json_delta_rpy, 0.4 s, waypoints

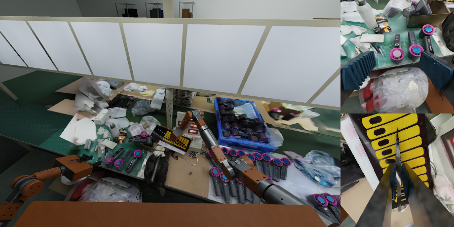R 580 -42 113, 18 19 -97, 74 -67 0, 8. L 386 458 152, 65 -29 -70, -42 -91 -1, 69. Base. Camera 57 -1 822, 75 1 -66, 1 -100 0

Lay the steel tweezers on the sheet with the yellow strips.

{"right": {"position": {"x": 4.0, "y": 0.4, "z": -1.2}, "rotation": {"roll": 0.3, "pitch": -0.3, "yaw": 0.5}, "grip": 0.00}, "left": {"position": {"x": -0.1, "y": 0.5, "z": 1.1}, "rotation": {"roll": 0.0, "pitch": 0.1, "yaw": 0.0}, "grip": 0.77}}
